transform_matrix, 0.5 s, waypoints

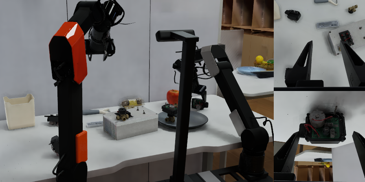R 461 -372 49, 24 -41 -88, 87 49 1, 82. L 255 176 322, 75 -12 -65, -17 -99 -1, 43. Camera -902 494 528, 89 -36 -26, -38 -93 0
right matrix: -0.428 0.871 0.242 0.461 0.767 0.492 -0.412 -0.372 -0.478 0.009 -0.878 0.049; gripper: 0.082
left matrix: 0.639 -0.169 0.750 0.255 -0.116 -0.986 -0.123 0.176 0.760 -0.009 -0.650 0.322; gripper: 0.043

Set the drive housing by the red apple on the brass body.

right matrix: -0.432 0.869 0.240 0.465 0.769 0.494 -0.405 -0.381 -0.471 0.009 -0.882 0.029; gripper: 0.083
left matrix: 0.640 -0.169 0.750 0.255 -0.116 -0.986 -0.123 0.176 0.760 -0.008 -0.650 0.322; gripper: 0.044
